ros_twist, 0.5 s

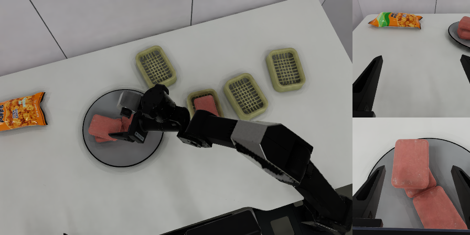R 371 126 96, 38 80 -47, 87 -48 -11, 79. L 125 347 116, 100 2 -3, 2 -100 3, 96. Camera 75 59 905, 31 -9 -95, -28 -96 0

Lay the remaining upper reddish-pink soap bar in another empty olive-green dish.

right_twist: {linear: {x: 0.002, y: 0.020, z: -0.015}, angular: {x: 0.01, y: -0.01, z: -0.04}}
right_gripper: {position: 0.078}
left_twist: {linear: {x: 0.000, y: 0.000, z: 0.000}, angular: {x: 0.00, y: 0.00, z: 0.00}}
left_gripper: {position: 0.096}
